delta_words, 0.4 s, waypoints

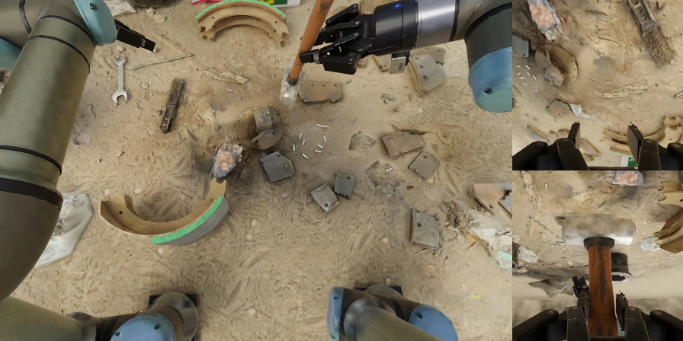R 103 366 365, -87 47 15, -17 0 -99, 34. L -278 495 512, 60 76 25, -66 29 69, 54. Camera 817, 1 95 31, 100 -1 0

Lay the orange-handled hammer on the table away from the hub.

R right 0 close 34 L right 196 up 57 near 55 tipaway 14 cw 29 tipright 12
